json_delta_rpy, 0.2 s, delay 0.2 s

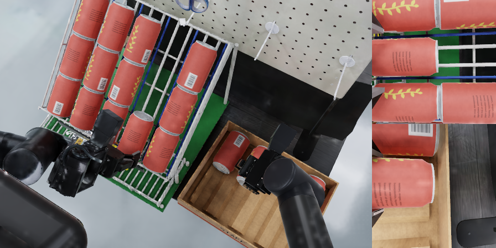R 505 -170 65, 25 10 -96, -4 -99 -11, 64. L 363 135 173, 64 -2 -77, -2 -100 2, 71. Camera 140 -177 1111, 35 21 -91, 51 -86 0

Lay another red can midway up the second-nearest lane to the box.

{"right": {"position": {"x": -15.5, "y": 18.1, "z": 40.5}, "rotation": {"roll": 5.8, "pitch": 0.1, "yaw": 2.6}, "grip": 0.22}, "left": {"position": {"x": 4.5, "y": -5.5, "z": 22.9}, "rotation": {"roll": -10.0, "pitch": 0.1, "yaw": -4.1}, "grip": 0.66}}
